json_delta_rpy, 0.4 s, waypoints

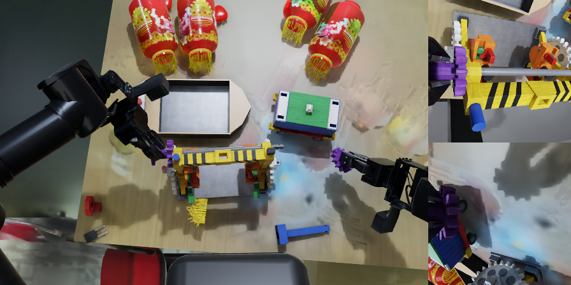R 374 -318 110, 50 51 -70, -9 83 55, 22. L 378 153 175, -46 -51 -72, -82 -6 56, 23. Camera 155 20 1162, 24 0 -97, 0 -100 0

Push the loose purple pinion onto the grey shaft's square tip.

{"right": {"position": {"x": 8.3, "y": 48.0, "z": 24.3}, "rotation": {"roll": 19.8, "pitch": 15.7, "yaw": -10.1}, "grip": 0.00}, "left": {"position": {"x": -0.1, "y": 0.2, "z": 0.0}, "grip": 0.00}}
